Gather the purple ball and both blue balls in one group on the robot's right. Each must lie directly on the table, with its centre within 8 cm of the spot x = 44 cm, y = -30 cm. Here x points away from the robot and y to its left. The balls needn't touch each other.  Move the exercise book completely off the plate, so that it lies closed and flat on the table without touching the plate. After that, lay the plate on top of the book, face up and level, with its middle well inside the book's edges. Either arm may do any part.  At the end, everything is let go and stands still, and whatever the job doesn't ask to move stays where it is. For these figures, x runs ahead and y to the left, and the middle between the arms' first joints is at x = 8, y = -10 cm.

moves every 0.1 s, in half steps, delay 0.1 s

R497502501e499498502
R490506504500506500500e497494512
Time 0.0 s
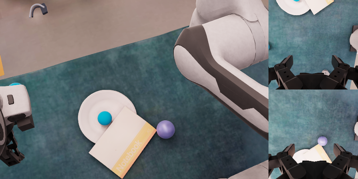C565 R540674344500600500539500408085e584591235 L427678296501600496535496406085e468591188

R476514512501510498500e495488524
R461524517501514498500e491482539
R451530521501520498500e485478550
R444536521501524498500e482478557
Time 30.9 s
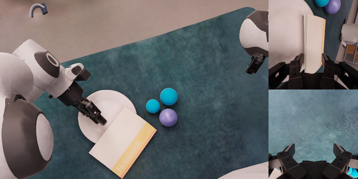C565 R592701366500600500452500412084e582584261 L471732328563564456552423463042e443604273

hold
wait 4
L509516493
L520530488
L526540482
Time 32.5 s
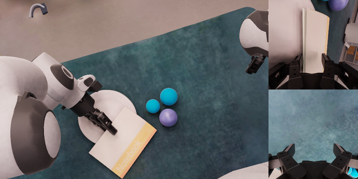C565 R592701366500600500452500412084e582584261 L480741322563564456552423463042e444606276

L513504490
L507500492498500499460
L503498497497500497460
L500496500496500494461
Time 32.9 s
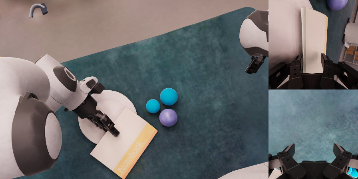C565 R592701366500600500452500412084e582584261 L481742321563563455552422464034e445606276

L499496502496500494470
L500496500497500492480
L502496501495500491488
L500502500497500497489
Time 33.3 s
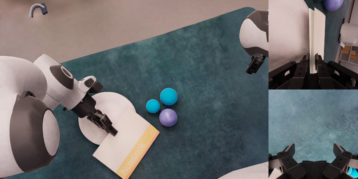C565 R592701366500600500452500412084e582584261 L481740321567558453548419467011e444607277

L499504502500502500490
hold
L499504502
L497506501
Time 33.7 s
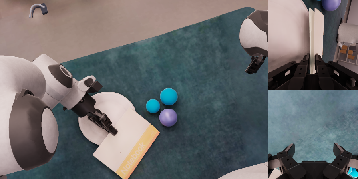C565 R592701366500600500452500412084e582584261 L482740321567557453546418468010e443608278

L497506501
L497506501
L497506501
L508492486499500497490
L518478471498500495490
L531466450495500491490
L534462442495500491491
L534466440495500491493
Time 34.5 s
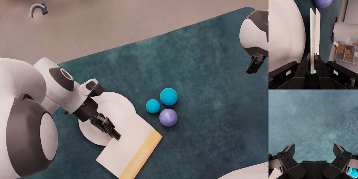C565 R592701366500600500452500412084e582584261 L486735314569553451543415470007e444605274

L532474446498500495494
L529480453499500497494
L526494461500500500494
L525506463
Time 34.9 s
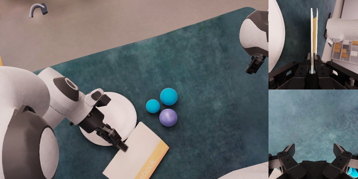C565 R592701366500600500452500412084e582584261 L491731304570550450541414471006e446600269

L515522478504500501494
L504528491505500504494
L494532504507500509494
L491542505508500512494
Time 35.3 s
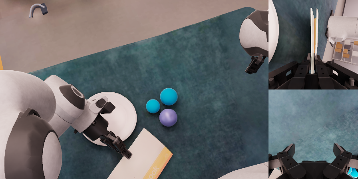C565 R592701366500600500452500412084e582584261 L494734300569553451543415470007e448599268

L497532501505500509493
L507524494511502515526
L510524491518502526525
L513524488524500533530
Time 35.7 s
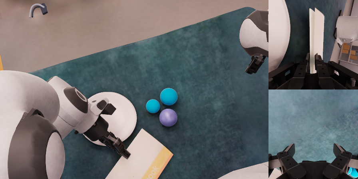C565 R592701366500600500452500412084e582584261 L492740301564562455551422464014e449598267

L511516487519500527524
L499506497511500515515
L495498502502500505505
L491496507
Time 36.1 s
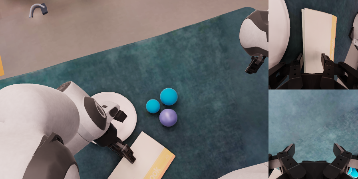C565 R592701366500600500452500412084e582584261 L494743300552577463563437455041e455594261

L488494508
L491494505
L497496501
hold
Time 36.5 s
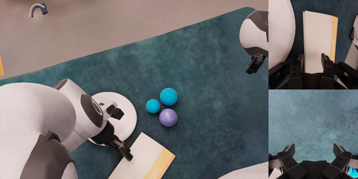C565 R592701366500600500452500412084e582584261 L492742302552577463563437455040e455594261

hold
hold
hold
hold
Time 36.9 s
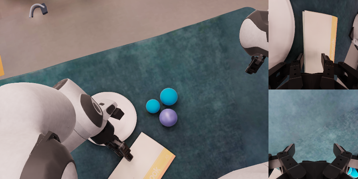C565 R592701366500600500452500412084e582584261 L492742302552577463563436455040e454594261

L491480505
L486460509
L473452515499494497500
L468462515499488497500
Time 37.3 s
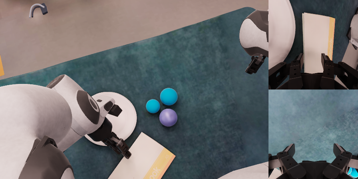C565 R592701366500600500452500412084e582584261 L489736304553577464563436457040e453592258

L458486518500478496500
L458496520500470494500
L458500520501468492500
L456502519500470494500
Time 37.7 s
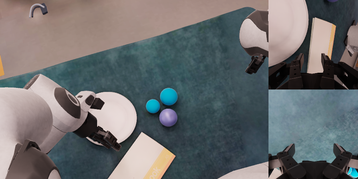C565 R592701366500600500452500412084e582584261 L481734308561575473568433469040e451591255

L459502522500470494500
L457504522500468494500
L457506522500468494495
L455504521500470494495
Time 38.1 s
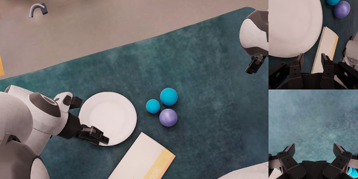C565 R592701366500600500452500412084e582584261 L471734312569572488570430485040e447591255

L456504524500470494495
L456504524500470494500
L456504524502470494500
L458502524502470494500
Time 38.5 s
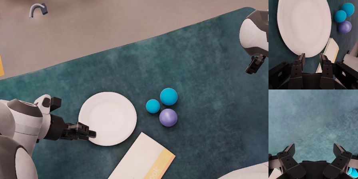C565 R592701366500600500452500412084e582584261 L461735317572569503569427502034e443592255

L475502514501482496500
L478502513501484496500
L479502515500482496500
L470502516501480496500
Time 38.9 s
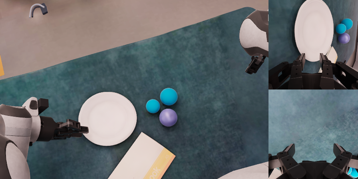C565 R592701366500600500452500412084e582584261 L455735320573567515565425512034e440593256

L484504507501490498500
L490502509501492498500
L490502509501490498500
L484502509501490498500
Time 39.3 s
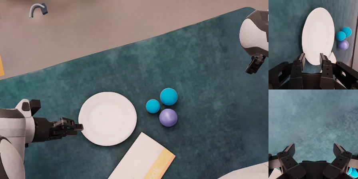C565 R592701366500600500452500412084e582584261 L451736322573565521563424518034e439593256

L487502506500492500500
L488502508500490500500
L488502508501490498500
L489502506501492498500
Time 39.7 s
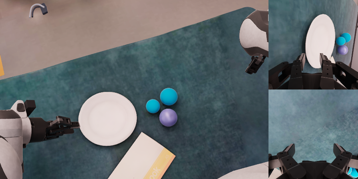C565 R592701366500600500452500412084e582584261 L448736324571565526561424523034e438593256

L493502502
hold
hold
hold
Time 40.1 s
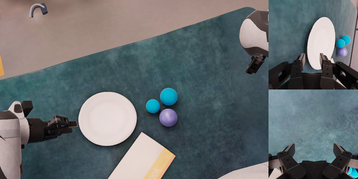C565 R592701366500600500452500412084e582584261 L447736324571564528560423524034e437594257

L514516508
L525530512
L521528513
L515520512
L509510510
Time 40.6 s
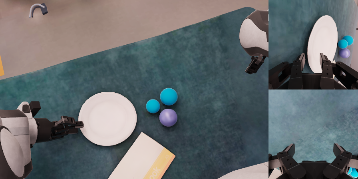C565 R592701366500600500452500412084e582584261 L451741326571564528560423524034e437596261

L516516508
L512516507
L510508508
L510502506
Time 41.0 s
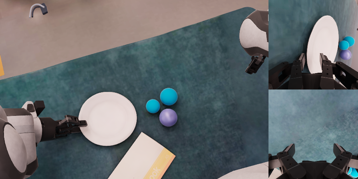C565 R592701366500600500452500412084e582584261 L454743327571564528559423524034e437598263

L512502507
L513504505
L507504503
L501502503500500500466
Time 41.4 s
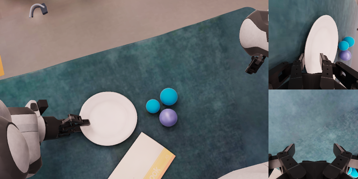C565 R592701366500600500452500412084e582584261 L456743328571564528559423524034e437598264

L497500501500500500466
L497500501500500500469
L496502499500500500479
L496502499500500500489
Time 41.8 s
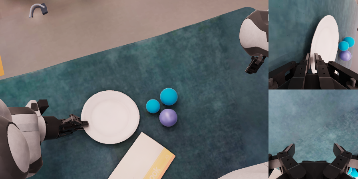C565 R592701366500600500452500412084e582584261 L456743328571564528559423524009e437598264

L494502498500500500494
L494502498499500502494
L496502499499500502495
L496502499
L496502499
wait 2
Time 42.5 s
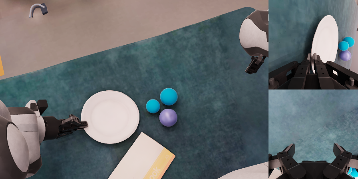C565 R592701366500600500452500412084e582584261 L456743328571564528559423524006e437598264

hold
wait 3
L506482496506500485495
L512462492513500468495
L518458481514508465495
